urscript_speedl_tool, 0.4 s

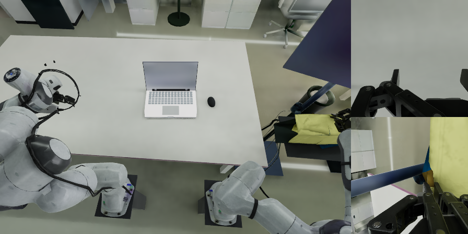R 862 830 472, 6 67 74, -6 74 -67, 9. L -619 833 556, 2 97 26, -100 0 7, 88. Camera 1129, 0 87 49, 100 0 0

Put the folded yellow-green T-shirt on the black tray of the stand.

speedl(in_tool([0.000, 0.031, 0.129, -0.10, -0.01, 0.01]), a=5) # right
rq_move(254) # right
speedl(in_tool([0.000, 0.000, 0.000, 0.00, 0.00, 0.00]), a=5) # left
rq_move(1) # left
